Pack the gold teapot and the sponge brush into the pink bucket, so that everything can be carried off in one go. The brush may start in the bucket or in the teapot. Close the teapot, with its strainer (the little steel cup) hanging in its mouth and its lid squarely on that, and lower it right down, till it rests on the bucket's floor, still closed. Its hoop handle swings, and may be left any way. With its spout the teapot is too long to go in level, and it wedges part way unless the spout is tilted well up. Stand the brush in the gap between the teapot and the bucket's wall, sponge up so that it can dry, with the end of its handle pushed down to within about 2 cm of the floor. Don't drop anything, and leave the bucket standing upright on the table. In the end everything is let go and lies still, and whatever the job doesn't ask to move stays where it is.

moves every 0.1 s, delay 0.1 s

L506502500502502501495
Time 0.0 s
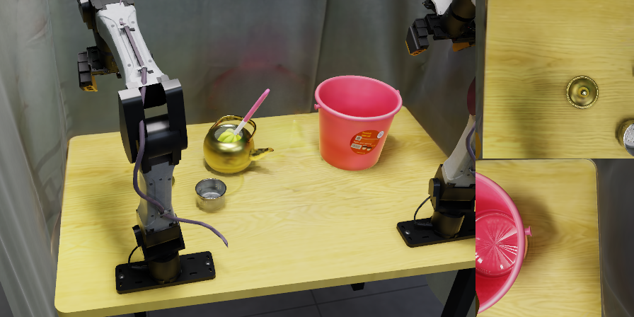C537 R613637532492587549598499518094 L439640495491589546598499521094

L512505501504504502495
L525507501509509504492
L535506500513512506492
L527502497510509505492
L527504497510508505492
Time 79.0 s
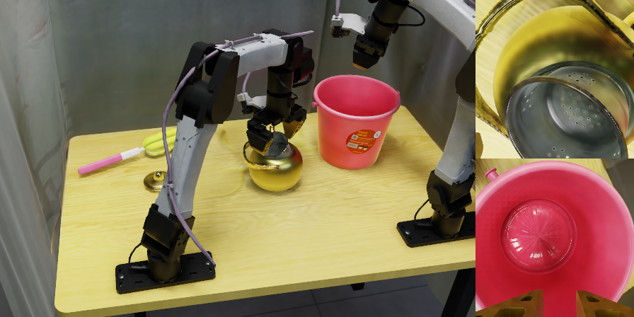C537 R571645530479593531534477591017 L522685505499600496569504573092

L466484507502513497500
L467487504502513497500
L463491503502514497500
L455491502501514498500
L464490502502512499500
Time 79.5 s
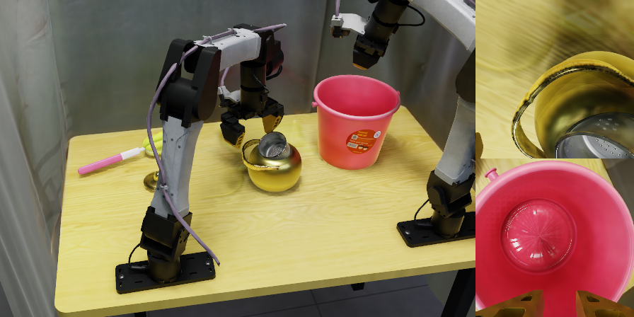C537 R571645530479593531534477591017 L507684507501600496577502564092

L466491501503513498495
L462493500503513498495
L455494500503514498492
L466492502504511498492
L467494500504513498492
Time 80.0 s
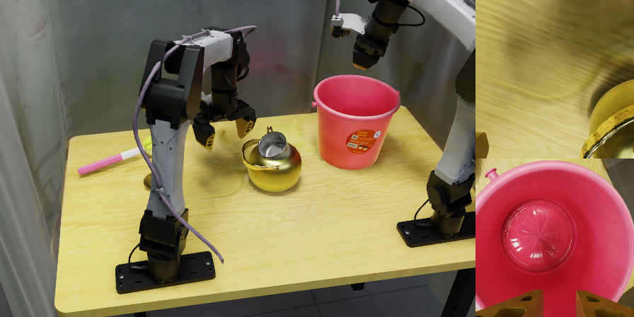C537 R571645530479593531534477591017 L492685506501600494583503556083

L464497499505513498492
L456499497504513499492
L466496499504511499492
L467497498504513500492
L464499498504513500492
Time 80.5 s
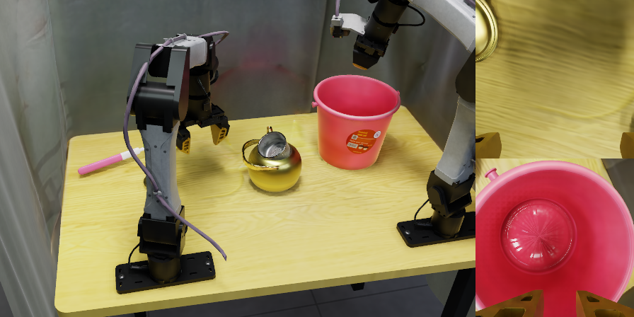C537 R571645530479593531534477591017 L479688504502600494588501548068

L456500495504514500492
L466497498504512500494
L469498498504513501492
L471500499505512501492
L469501498504511501495
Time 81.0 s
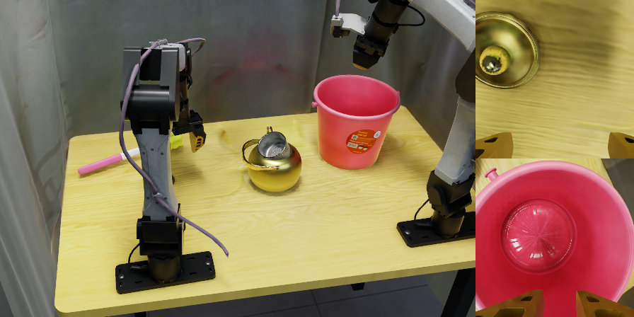C537 R571645530479593531534477591017 L466691502503600495592499539053

L472499498504510502500
L476497499504510502500
L482495500504508502500
L484495501504507502500
L485496501504506502500
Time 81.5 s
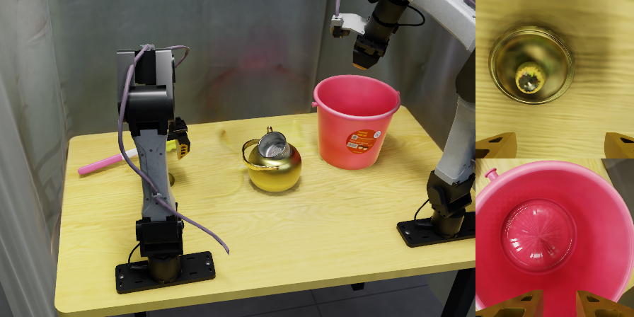C537 R571645530479593531534477591017 L458694501503600495595498531051

L485496501503505502500
L485496501503505502500
L486497502504505502500
L486498501503505502500
L488496500503504502500
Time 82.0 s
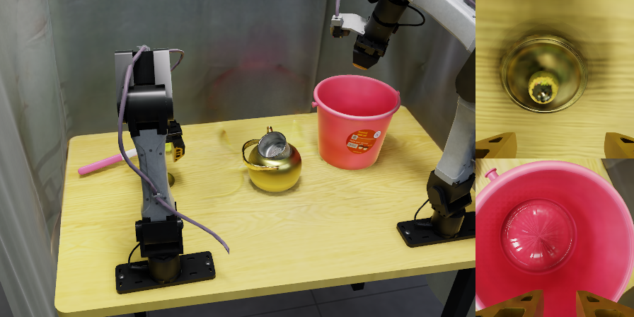C537 R571645530479593531534477591017 L455696500503600496596498527051

L490494502503503502500
L492493502503502501500
L493492502503502501500
L493492502503502501500
L493492502503502501500
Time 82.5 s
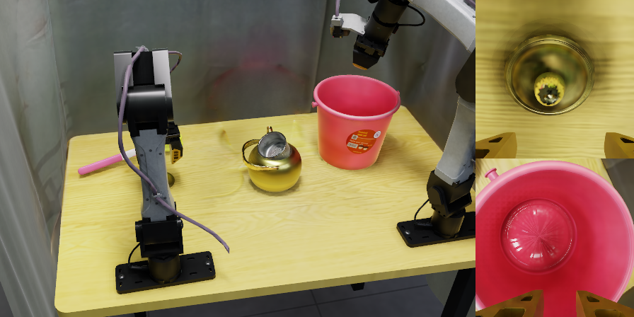C537 R571645530479593531534477591017 L454697500503600496597498526051

L494493502503501501500
L496494502
L498496502
L499498502
L499498502
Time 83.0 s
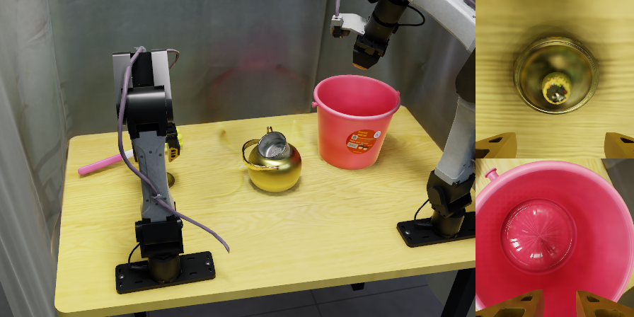C537 R571645530479593531534477591017 L453695500502600498597498524051

L499498502
L500498502
L500498502
L500498502
L500498502
L500498502
L500498502
L500499502
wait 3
L505497500502502500506
L510495499504505499506
